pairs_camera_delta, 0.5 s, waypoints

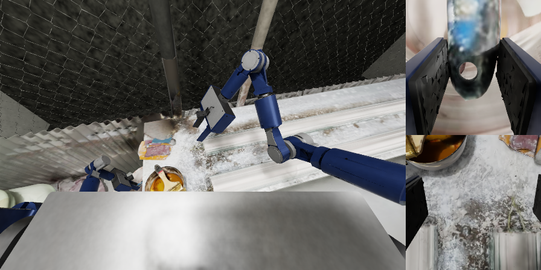R -17 -13 538, -48 61 63, -25 -79 57, 66. L -444 344 865, 35 57 74, 66 42 -63, 29. Base. Camera 720, 0 -58 -81

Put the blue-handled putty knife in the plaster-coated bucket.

R: position x=+0 y=+0 z=+0 | L: position x=-3 y=+18 z=+49 rotation rx=+1.5 ry=+10.4 rz=+36.3 grip=-29 | base forward=+0 left=+0 turn_left=+0.0
